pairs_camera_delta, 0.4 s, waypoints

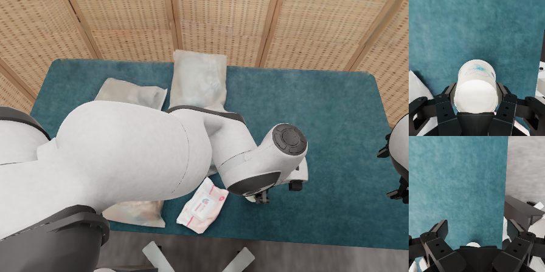R 405 85 568, 0 45 89, -7 89 -45, 85. L 160 150 773, 0 44 90, -6 90 -44, 56. Camera 859, 0 -45 -89

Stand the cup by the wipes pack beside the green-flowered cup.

R: position x=+0 y=+0 z=+0 | L: position x=-79 y=-39 z=-46 rotation rx=-0.7 ry=+0.2 rz=+0.4 grip=-1
